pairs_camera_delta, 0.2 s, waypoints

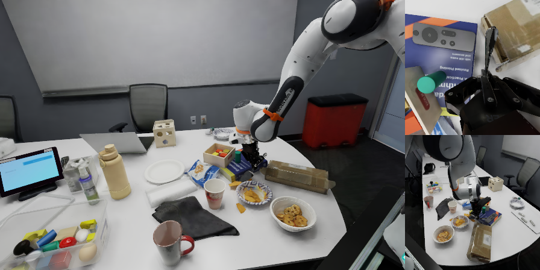R 257 156 970, 28 82 49, 55 28 -79, 7. Camera 630, -7 -90 -42

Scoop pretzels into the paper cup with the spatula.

position x=-2 y=+7 z=-1 rotation rx=-1.6 ry=+0.9 rz=+1.8 grip=-6
